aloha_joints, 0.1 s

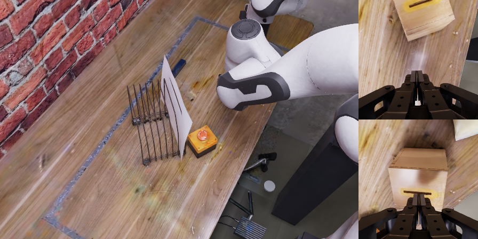R joints -16 0 7 -142 29 131 -17, 436 -256 141, -7 38 -92, -85 -50 -14, 1. L joints -15 9 -23 -133 -11 149 2, 419 -108 154, 1 -21 -98, -97 -24 5, 1. Camera 273 550 996, 26 -47 -84, -88 -48 0
[-0.268, 0.155, -0.400, -2.323, -0.195, 2.593, 0.036, 0.02, -0.279, 0.007, 0.125, -2.485, 0.499, 2.293, -0.303, 0.02]

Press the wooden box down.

[-0.258, 0.182, -0.457, -2.353, -0.435, 2.755, 0.021, 0.00, -0.279, 0.007, 0.125, -2.485, 0.499, 2.294, -0.303, 0.00]
